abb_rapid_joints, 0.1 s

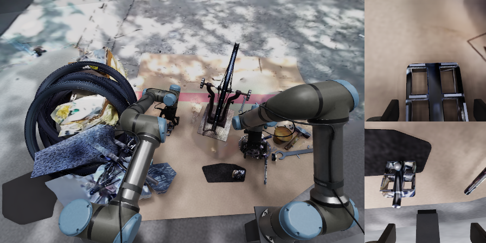R joints -78 -138 -107 -69 100 10, 381 -398 181, -69 1 -73, -3 -100 1, 87. L joints -101 -181 -28 -92 95 187, 685 137 37, -49 21 -85, 36 93 3, 88. Camera -101 22 1313, 55 0 -84, 1 -100 0
T_ROB_R: MoveAbsJ [-78.4,-137.8,-107.2,-68.9,99.8,9.9], vmax, fine, tool0;
T_ROB_R: g_MoveTo 87.2;
T_ROB_L: MoveAbsJ [-101.4,-181.1,-27.5,-91.7,95.2,187.3], vmax, fine, tool0;
T_ROB_L: g_MoveTo 87.6;

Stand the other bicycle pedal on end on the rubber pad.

T_ROB_R: g_MoveTo 87.6;
T_ROB_L: MoveAbsJ [-101.3,-182.0,-28.3,-90.0,95.2,187.3], vmax, fine, tool0;
T_ROB_L: g_MoveTo 80.6;
